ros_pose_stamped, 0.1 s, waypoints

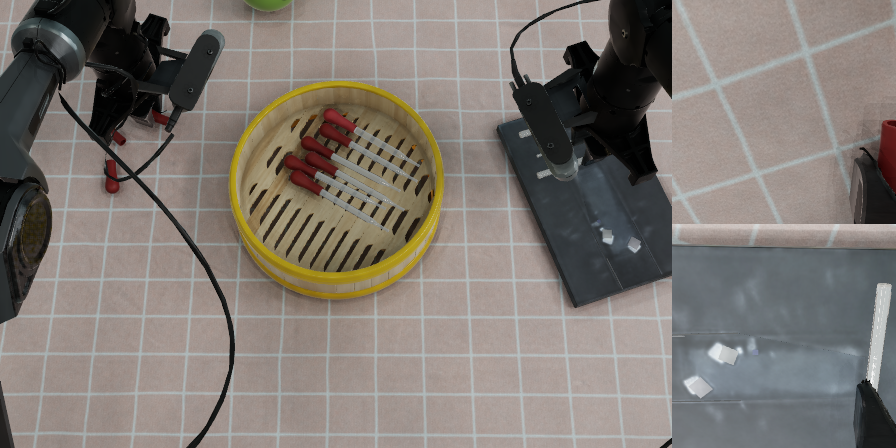R 355 -238 67, -1 0 -100, 95 32 -1, 18. L 434 217 26, -1 0 -100, -92 38 1, 11. Camera -14 6 865, 35 1 -94, -3 -100 -2
right_pose: {position: {x: 0.3553, y: -0.2383, z: 0.0674}, orientation: {x: -0.584, y: -0.812, z: 0.002, w: 0.007}}
right_gripper: {position: 0.0182}
left_pose: {position: {x: 0.4336, y: 0.2168, z: 0.0256}, orientation: {x: 0.555, y: -0.832, z: -0.002, w: 0.007}}
left_gripper: {position: 0.0106}

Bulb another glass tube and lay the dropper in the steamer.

right_pose: {position: {x: 0.3551, y: -0.2394, z: 0.0278}, orientation: {x: -0.583, y: -0.813, z: 0.003, w: 0.005}}
right_gripper: {position: 0.0190}
left_pose: {position: {x: 0.4335, y: 0.2170, z: 0.0254}, orientation: {x: 0.555, y: -0.832, z: 0.002, w: 0.004}}
left_gripper: {position: 0.0000}
